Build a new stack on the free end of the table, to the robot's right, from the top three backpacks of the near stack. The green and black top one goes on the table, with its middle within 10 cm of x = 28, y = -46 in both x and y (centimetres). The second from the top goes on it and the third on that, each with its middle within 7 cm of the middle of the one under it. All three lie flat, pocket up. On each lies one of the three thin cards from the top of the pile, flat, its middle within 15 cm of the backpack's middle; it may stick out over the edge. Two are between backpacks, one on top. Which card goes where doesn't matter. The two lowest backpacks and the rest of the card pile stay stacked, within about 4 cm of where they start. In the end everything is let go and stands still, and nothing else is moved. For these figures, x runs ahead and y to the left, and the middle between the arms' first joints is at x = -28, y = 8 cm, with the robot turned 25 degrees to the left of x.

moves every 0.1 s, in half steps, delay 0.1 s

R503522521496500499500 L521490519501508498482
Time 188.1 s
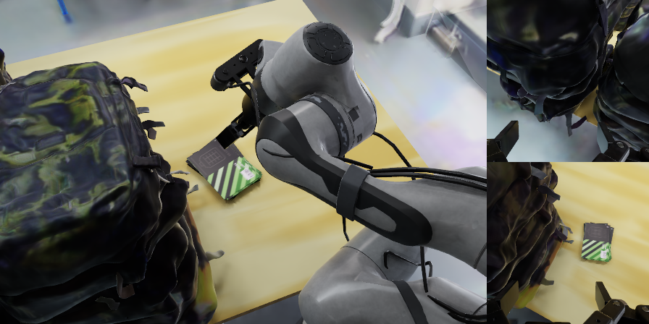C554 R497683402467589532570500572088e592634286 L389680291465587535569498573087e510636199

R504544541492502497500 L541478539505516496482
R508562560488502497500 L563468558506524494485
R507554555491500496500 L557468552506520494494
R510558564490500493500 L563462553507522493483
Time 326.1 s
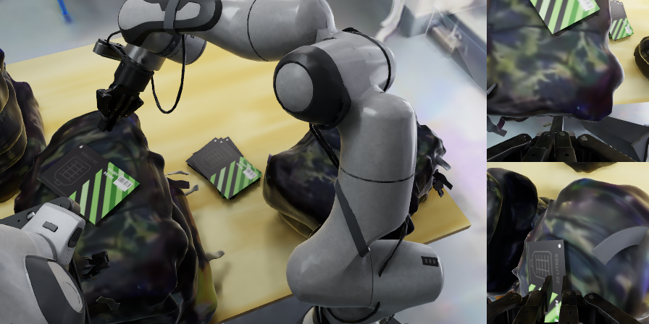C554 R416716434448575459555567551008e533628383 L433702336511594534594479527000e480615210

R435532570524538468500
R450526558518530476500
R450526558517530478492
R455526561518530480492
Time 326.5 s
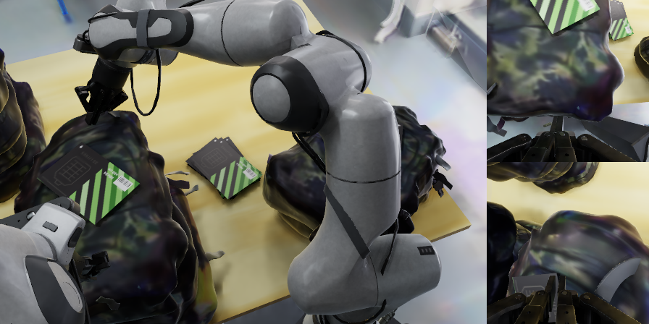C554 R407719441453584473570554546007e525630382 L433702336511594534594480527000e480615210

R457526562518528480493
R466522547514520485500
R468518541512518489500
R474516540512516489500
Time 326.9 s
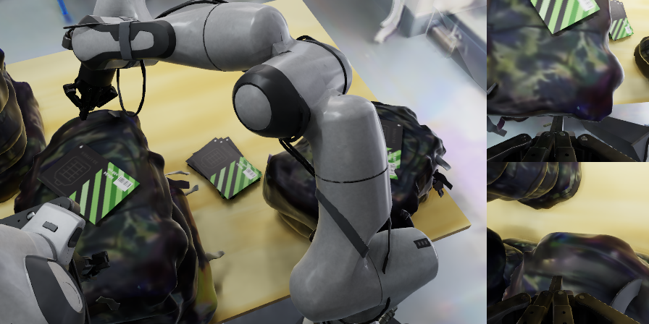C554 R401721446457588482579547541000e519634382 L433702336511594534594480527000e480615210

R476516540512516489500
R479516536511514490500
R479514532510512492500
R483514530510512492500
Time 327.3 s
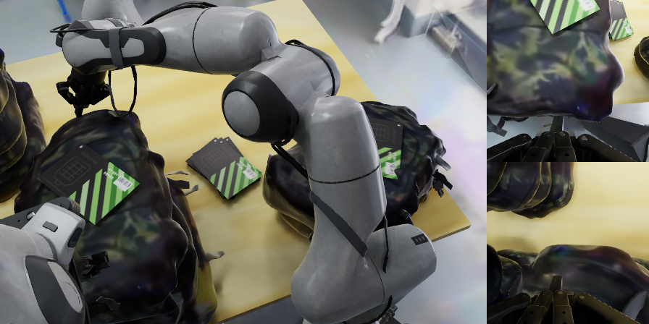C554 R397722449459590487583542537000e515636383 L433702336511594534594480527000e480615210

R486514529510512492500
R486514529510510492500
R488512526509510494500
R493512522508506496500
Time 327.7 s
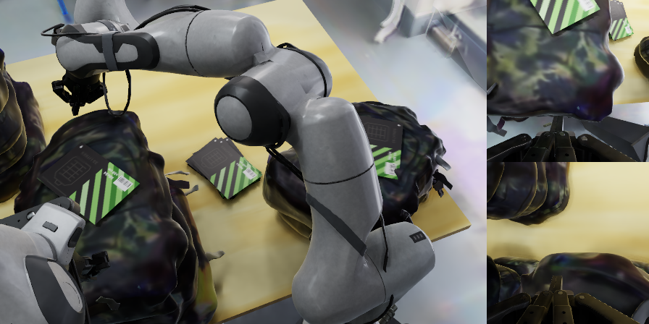C554 R395722452461592491585540534000e513638383 L433702336511594534594480527000e480615210

R498510518506504494500
R502510516505504496500
R505510515505504496500
R505510511505504496500
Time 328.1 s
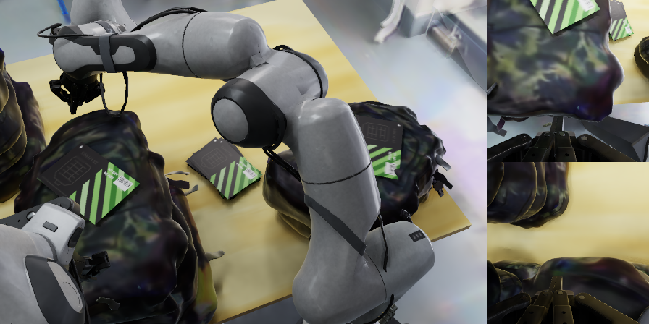C554 R394723453462592492586539534000e511639383 L433702336511594534594480527000e480615210

R503508509
R501504506
R498502503
hold
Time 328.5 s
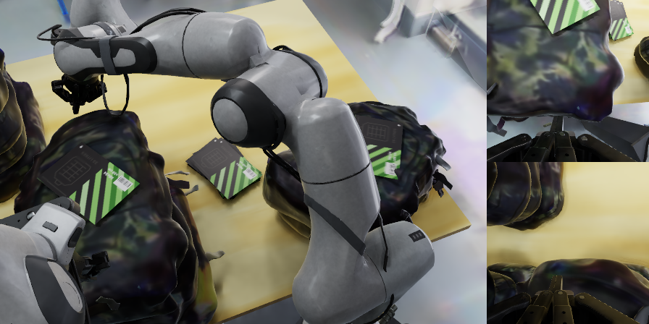C554 R395724454463593494587537533000e511640383 L433702336511594534594480527000e480615210

hold
hold
hold
hold
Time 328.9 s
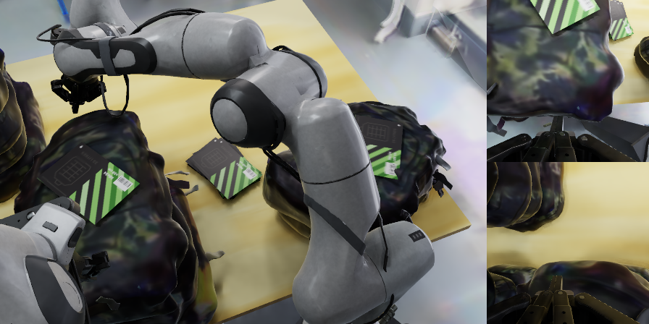C554 R395724454463593494587537533000e511640383 L433702336511594534594480527000e480615210

hold
R501512498498498499500 L499530497
R501524498496498499500 L499560497503500499500
R500528500 L501572496
R499534502494496498500 L502588497504500498500
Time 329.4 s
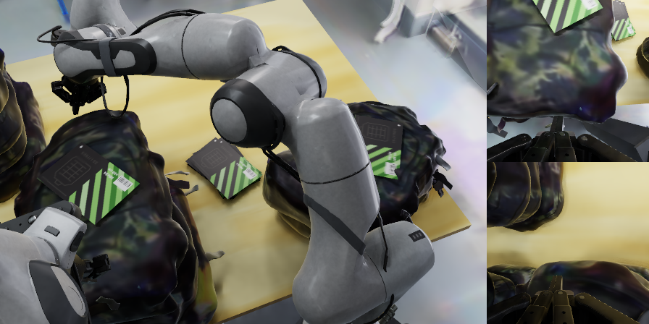C554 R395726454463593493587537533000e511641384 L433707336509593534594481528000e479614210

R498534503494496498500 L503594499
R497528505496494499500 L502582501504500498500
R497530505494494498500 L502586501
R498530503494492498500 L501590503504498498500
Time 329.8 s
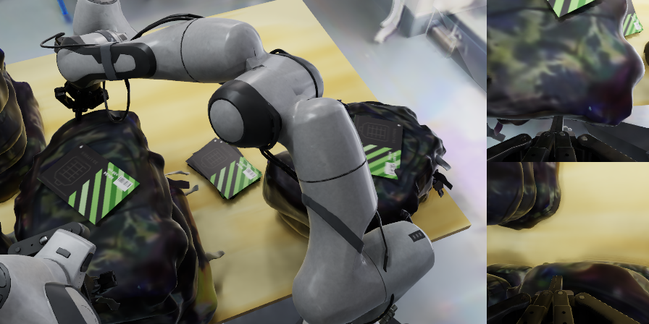C554 R395732454464593491587537531000e510644386 L433721335508593536594481528000e475612214

R498526503494492498500 L502580504
R502528489489490498500 L498584511504500498500
R506526480488488497500 L495580518
R506522476488486497500 L492572523502500497500
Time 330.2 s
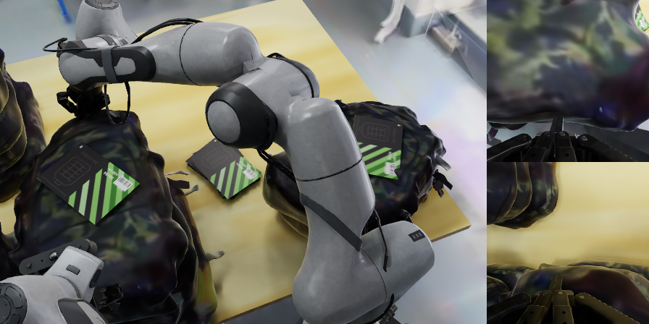C554 R395737454465593488588537531000e509646387 L433731335508592539594480528000e471610220

R509512465485486497500 L488550533
R511502462485488497500 L486530539
R512494460487488498500 L485510545
R511490462486490500500 L485500548
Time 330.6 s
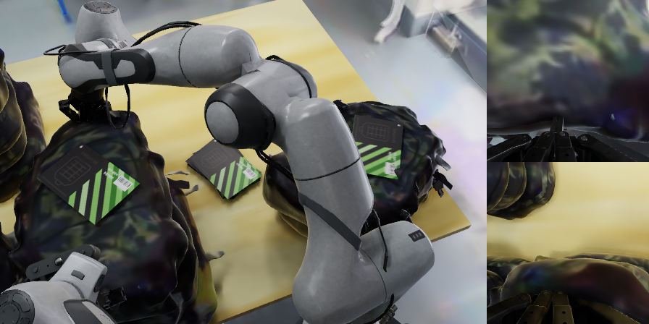C554 R396739450468593484588536532000e508648388 L432737338508592538594480528000e465608228

R514488464487490501500 L486498543
R516488465487490501500 L489500538
R517488463487490501500 L490502534
R518488462486490500500 L491502532
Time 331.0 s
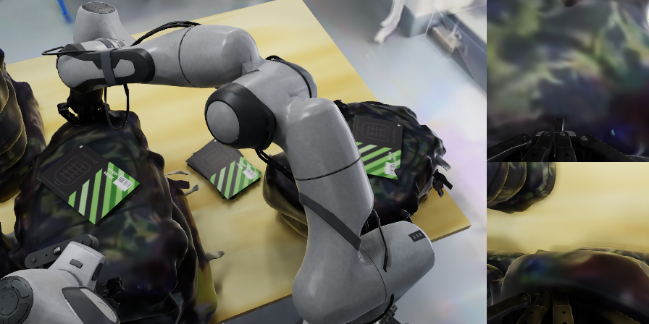C554 R396739448468593481587536532000e509648388 L431736341508592538594480528000e464607232

R519490457486490500500 L490500537
R519490457486490500500 L490500537
R519490457486490500500 L490498537
R519490457486490500500 L490498537e499496542
R519490457486490500500 L490498537
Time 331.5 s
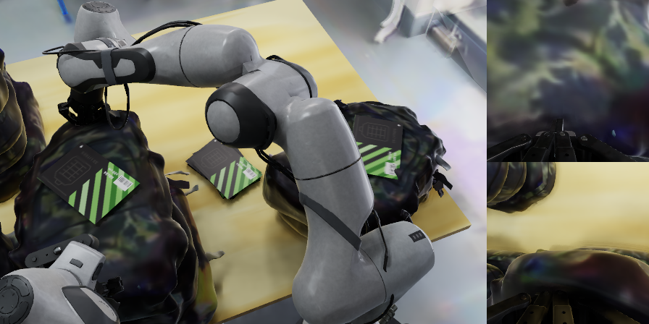C554 R396739448468593481588536532000e509648388 L431736341508592538594480528000e464607232

R519490457486490500500 L490498537
R517490456486490500500 L490498537
R517490456486490500500 L490498537
R517490456486490500500 L490498537
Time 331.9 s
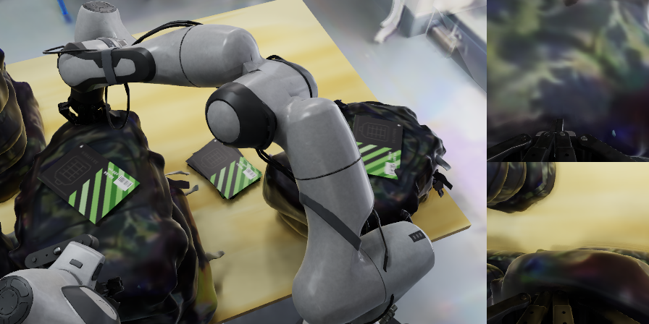C554 R396739448468593481588536532000e509648388 L431736341508592538594480527000e464607232

R517488456486490500500 L490496537
R517486452486490500500 L489494538
R520480448486490500500 L488488540
R520474444486490500500 L487482542
R531448442486490500500 L496450546
R543422442484490499500 L505420551498498499500
R554400440482488498500 L510390557498498499500
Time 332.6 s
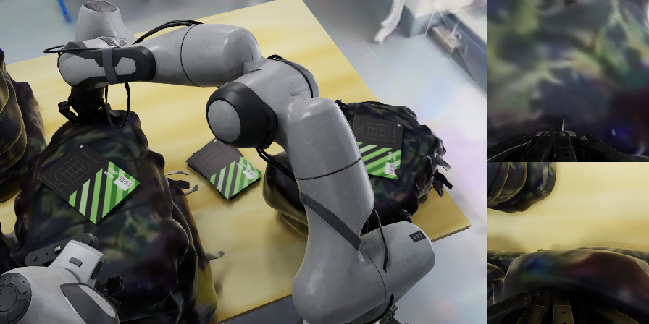C554 R396737448468592480587537531000e510646388 L432736342510593536594479527000e466607231

R562386438483488496500 L513364561
R554410433483488496500 L500380555504496501500
R542436422483488496500 L488404552506494502500
R531464413482486498500 L478432548507494504500
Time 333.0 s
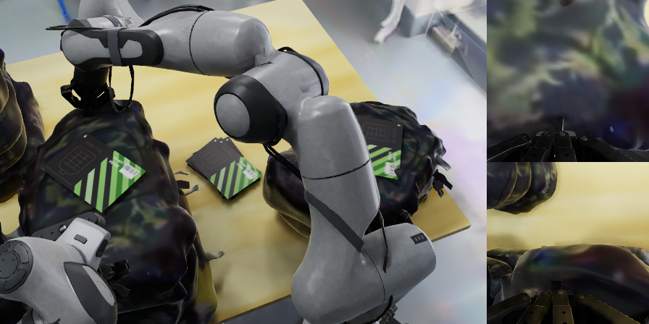C554 R401725451467593481588537530000e513642387 L437725345512593534594478526000e469608227

R527480408482486498500 L472452546507494504500
R526484409481486497500 L471456548507494504500
R524482413482486498500e515470484 L471456551507494504500e508498513
R521480413482486498500 L470454552508492505500e508498513
